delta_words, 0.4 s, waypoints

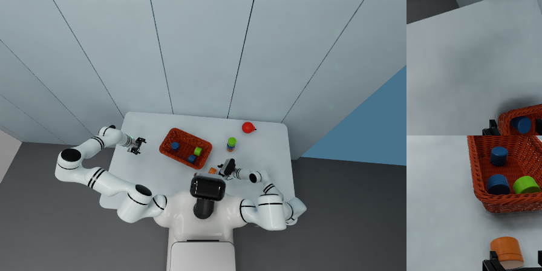R 107 1260 404, -55 77 32, 50 1 87, 61. L -335 1103 493, 14 95 26, 46 -30 84, 61. Camera 1336, 2 89 46, 100 -2 0

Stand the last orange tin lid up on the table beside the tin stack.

R left 25 down 42 away 12 tipaway 0 open 1 L right 0 tipaway 0 open 1
